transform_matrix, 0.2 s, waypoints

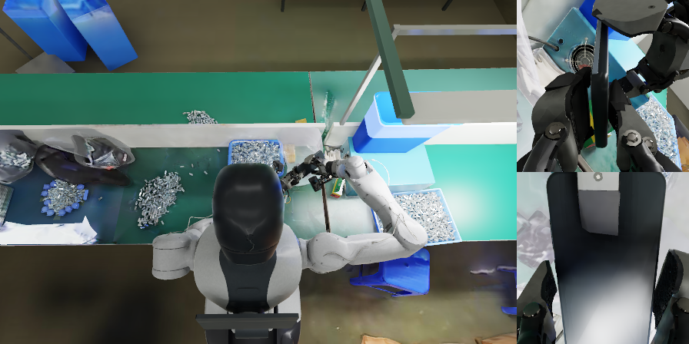R 425 -286 222, 36 64 -68, 52 46 72, 79. L 399 -254 217, 58 -81 9, -62 -37 70, 9. Camera -45 -31 1319, 37 0 -93, -1 -100 0
right matrix: -0.775 0.519 0.361 0.425 0.610 0.464 0.642 -0.286 0.166 0.718 -0.677 0.222; gripper: 0.079
left matrix: 0.527 -0.619 0.583 0.399 0.464 -0.366 -0.807 -0.254 0.712 0.696 0.094 0.217; gripper: 0.009

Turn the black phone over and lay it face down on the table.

right matrix: -0.775 0.519 0.362 0.425 0.610 0.463 0.642 -0.286 0.166 0.718 -0.676 0.222; gripper: 0.038
left gripper: 0.000
